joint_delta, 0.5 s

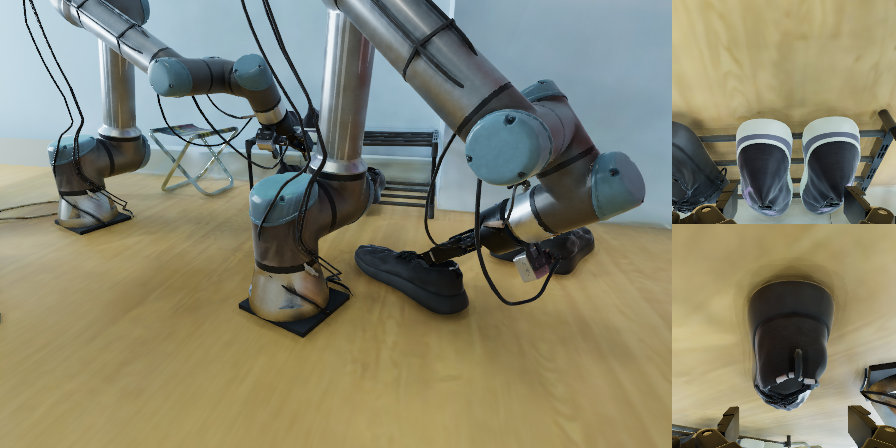R joints -4 -82 122 -78 -79 -172, 169 -613 102, 24 76 -60, -95 30 0, 87. L joints 7 -76 104 -109 -51 -104, 361 -94 179, 61 20 -77, -30 95 1, 87. Camera -482 -831 426, 76 53 -38, 57 -82 -1

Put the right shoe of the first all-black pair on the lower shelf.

R510512553433509507501 L500500500500500500501
